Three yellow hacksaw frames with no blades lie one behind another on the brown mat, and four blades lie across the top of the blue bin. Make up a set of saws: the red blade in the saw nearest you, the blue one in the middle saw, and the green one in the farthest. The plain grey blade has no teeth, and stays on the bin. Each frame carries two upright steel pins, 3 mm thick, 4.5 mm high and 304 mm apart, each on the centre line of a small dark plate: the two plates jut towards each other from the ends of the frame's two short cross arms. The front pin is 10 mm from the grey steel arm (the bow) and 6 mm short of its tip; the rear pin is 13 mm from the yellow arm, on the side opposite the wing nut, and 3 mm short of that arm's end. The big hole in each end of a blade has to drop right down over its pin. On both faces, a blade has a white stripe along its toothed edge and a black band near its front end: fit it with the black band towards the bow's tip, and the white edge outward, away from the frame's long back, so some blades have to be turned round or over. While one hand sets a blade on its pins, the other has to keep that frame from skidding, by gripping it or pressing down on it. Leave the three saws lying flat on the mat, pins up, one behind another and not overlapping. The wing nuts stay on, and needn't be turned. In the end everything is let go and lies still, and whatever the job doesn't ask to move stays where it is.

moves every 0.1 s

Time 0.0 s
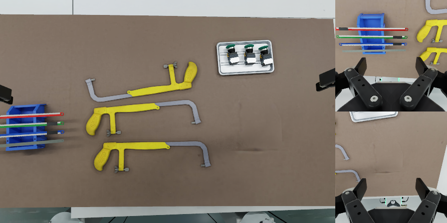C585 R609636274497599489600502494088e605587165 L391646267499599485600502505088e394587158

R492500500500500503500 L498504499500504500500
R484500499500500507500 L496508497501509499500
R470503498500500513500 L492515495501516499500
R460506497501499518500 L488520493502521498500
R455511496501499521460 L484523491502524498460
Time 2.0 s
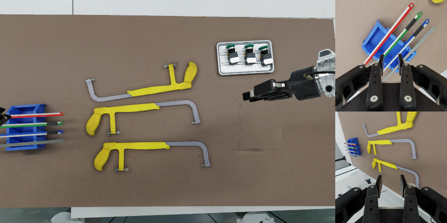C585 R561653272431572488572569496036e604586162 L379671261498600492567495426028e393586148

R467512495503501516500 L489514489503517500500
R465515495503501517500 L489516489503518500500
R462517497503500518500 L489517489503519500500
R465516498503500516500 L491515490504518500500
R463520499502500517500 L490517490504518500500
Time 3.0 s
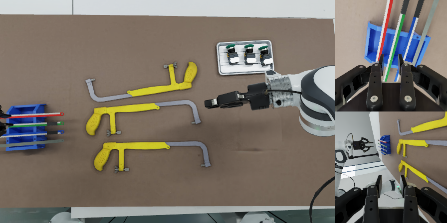C585 R533666268407534488534594498036e602589170 L372686257500600496526496403028e391585145

R460523501502501518500 L492518491504516500500
R460523501502500518500 L492519492503516500500
R462521501502500518500 L493519492503514500500
R474515501502500513500 L496513494503510500500
R478512502502500512500 L497512496503507501500
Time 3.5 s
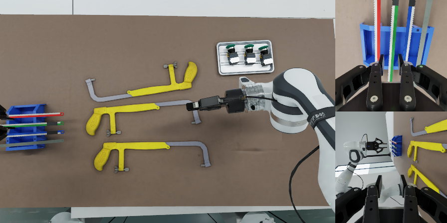C585 R520675267402516489516599498036e599593180 L369693255500600498510498401028e390585145

R481508502502500511500 L498510497502506501500
R481506502502500511500 L498510497502505501500
R482506502501500510500 L498509498502504501500
R484506503501500508500 L497509499502503501500
R487505504501500507500 L497509499
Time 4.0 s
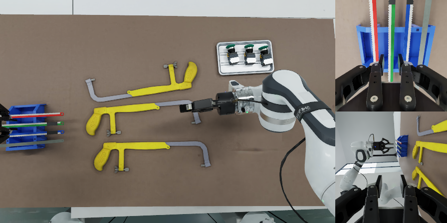C585 R515679266401507488507600498036e597596185 L369696254501600499506499400028e390585145

R488504505502500507500 L498508500
R489503505502500507500 L498508500
R490501505502500506500 L498507501
R492503506501500505500 L498508501
R492503506501500504500 L497509502
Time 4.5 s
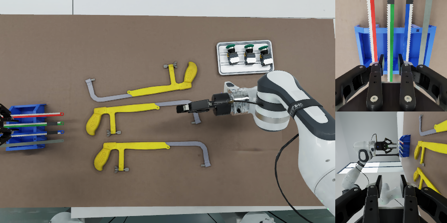C585 R512681266401503488503600499036e597597188 L369698254500600499506499400028e390585145

R494502506502500504500 L497508502
R494500505502500504500 L497506502
R495498505502500503500 L498504502
R495498505501501503500 L498503502
R496497505501501503500 L498502501
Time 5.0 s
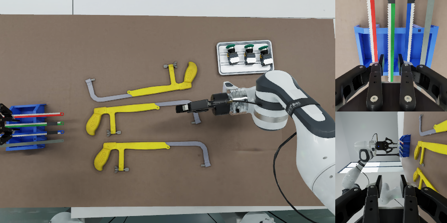C585 R512682266401502488502600499036e597598189 L369700254500600499505499400028e390585146

R496497505501501503500 L498502500
R496498505501501503500 L498501500
R496498505 L498501500
R496498504 L498501500
R496498504 L498501500
R496498504 L498501500
R496498504 L498501500
R496498504
R496499503
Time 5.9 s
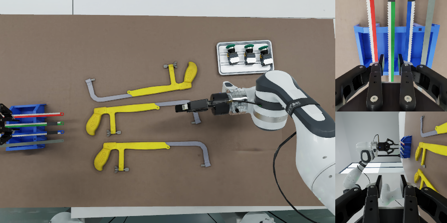C585 R511681267401501489501600499036e596598189 L369700254500600500505500400028e390585146

R497499503
R499500502
R500499502
hold
hold
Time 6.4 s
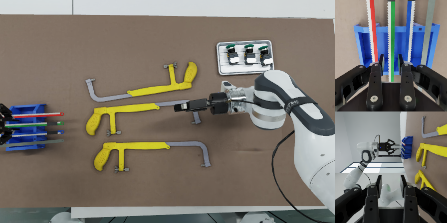C585 R511681267401500489500600500036e596599190 L369700254500600500505500400028e390585146

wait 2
L500504500
L500509499
L500513499
L500515499
L500515500
L499514501
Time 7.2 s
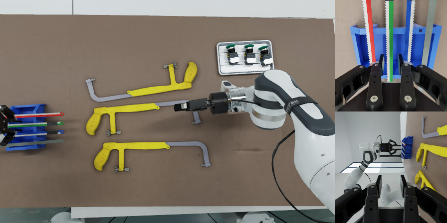C585 R511681268401500489500600500036e596599190 L369704254499600500504500400028e390586147

L499513502
L499513502
L500510502
L500508502
L500506502
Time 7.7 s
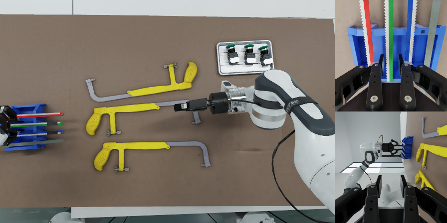C585 R511681268401500489500600500036e596599190 L369707253499600500504500400028e390586149

L500505502
L500504502
L500503502
L500503502
L500503502
L500503502
L500503502
L500503502
L500502502
L500501502
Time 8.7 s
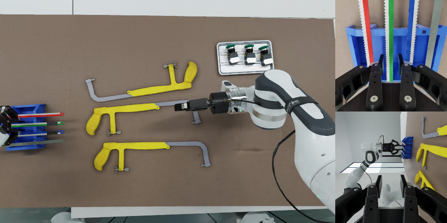C585 R511681268401499489499600500036e596599190 L369708254499600500504500400028e389586150

L500500502
L500499502
L501498502
L501498502
L501498502
L501499501
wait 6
L501500500499500499472
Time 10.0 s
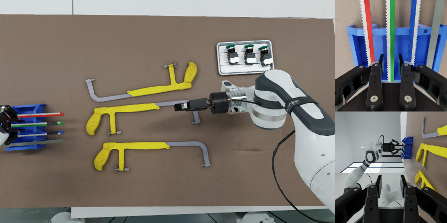C585 R511681268401499489499600500036e596599190 L368708254499600500504500400028e389586150

L501500500499500499472
L501500500499500499472
L501500499499500499488
L501500498499500500488
L501500498499500500488
L501500498
L501500498
L501500498
L501500498
R500500499496499499500 L501493498
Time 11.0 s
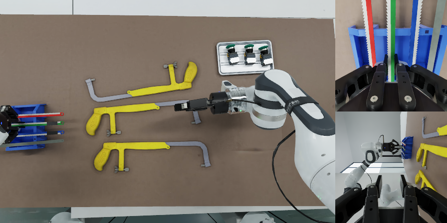C585 R511681268401499489500600499036e596599190 L369708255500600500504500400013e389586150

R500500499491499499500 L500486498
R500501499484499498500 L503475499500496500490
R500501499479499497500 L505466499500493500490
R500501500476499497500 L510461498501487500490
R500501500475499497500 L515459496501483500490
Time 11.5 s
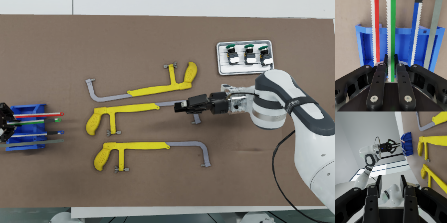C585 R511681268401499489502598479036e596599190 L369702256500600498508498400013e390586149

R500501499474499497500 L519461495501479500490
R501501500474499496500 L521464494501477501490
R501502500474499496500 L521468495501475501490
R501502500474499496500 L521471495501474501490
R501501500474499497500 L521474496501473500490
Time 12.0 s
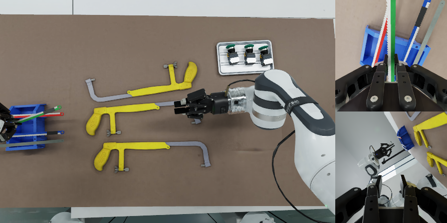C585 R511681268401500489506585447036e596599190 L376691256500600499534499406013e391585144

R501501500474499497500 L521476496501472500490
R501501500474499497500 L520479495501471500490
R501502500473499497500 L520482495500471501490
R501502500474499497500 L520485495500470501490
R501502500474499497500 L520487495500470501490
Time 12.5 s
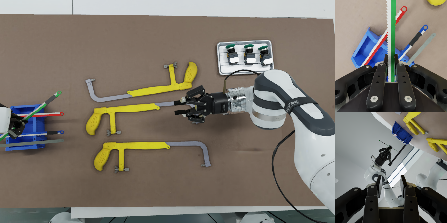C585 R510680268401500489509558419036e596599190 L385685257501600498566498425013e393585142

R501502500475499497500 L519490495501470501490
R501502500475499497500 L518492495501470501490
R502502500475499497500 L517493494501470501490
R502502500475499497500 L517493495501470501490
R502502500475499497500 L517493495501470501490
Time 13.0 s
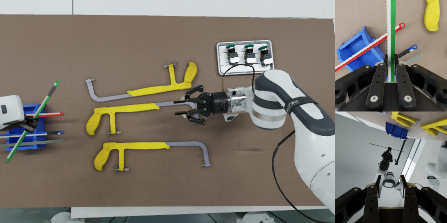C585 R510680268401500489511531406036e596599190 L393684257502600498586498450013e394585142

R501502500476499497500 L517493495500470502490
R501502499476499497500 L517494496500469502490
R501502499476499497500 L517494496500469502490
R501502499476499497500 L518495497500470501490
R502502500476500497500 L517495497500470501490
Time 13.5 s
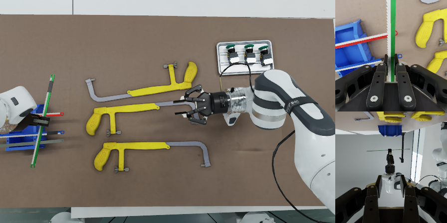C585 R510680268401500489511495401036e596599190 L402684257502600499599498487013e396585142

R502502500477500498500 L517496498500470501490
R502501500477500498500 L517496498500470501490
R502501499477500498500 L518497499500470501490
R502501499477500498500 L518498499500469502490
R501502499477500498500 L518498500500469502490
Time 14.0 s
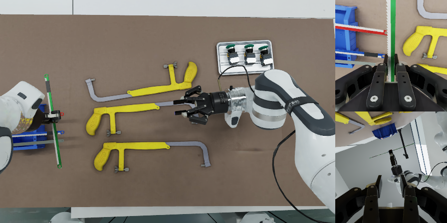C585 R510680268401501489511465407036e597599190 L411683257502600500598498522013e398585142

R501502499476500498500 L519499501500469501490
R501502499476500498500 L519499501499470501490
R502501499477500498500 L519500502499470501490
R502501500477500498500 L519500503499470501490
R502501500477500498500 L519500503499470501490
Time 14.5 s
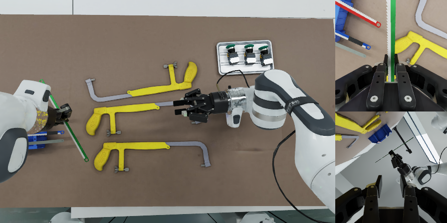C585 R510680268401501488509441420036e597599190 L419683257502600500586498552013e399586143

R502501499477500498500 L520500503499470501490
R501501499477500498500 L520499502499470501490
R501501499477500498500 L521499502499470501490
R501501499477500498500 L521499502499470501490
R501501500478500498500 L521500502499470501490
